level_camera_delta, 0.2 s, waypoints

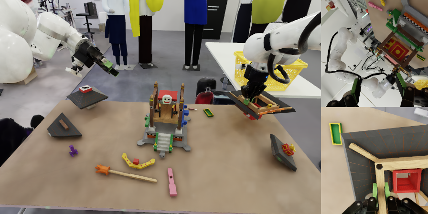R 428 453 707, -5 100 -1, 94 5 34, 15. L -181 288 662, 79 34 -50, 8 76 64, 72. Camera 577, 1 57 82, 100 -2 0

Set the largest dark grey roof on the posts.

R482471493495501514486 L512489494514503500511
